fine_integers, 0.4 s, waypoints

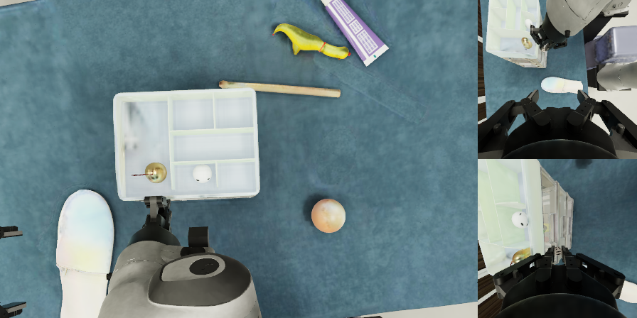R 378 122 170, 46 -2 -89, -88 5 -46, 15. L 323 298 311, 0 -26 -96, -100 1 0, 85. Camera 375 2 998, 9 -1 -100, -10 -99 0
37793,12163,17025,-19021,20083,-4929,1537,32319,29835,31051,20690,-20903,2836,8495

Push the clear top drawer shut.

35205,11831,16123,-19472,20637,-4090,9,32291,29824,31072,20659,-20911,2854,8494
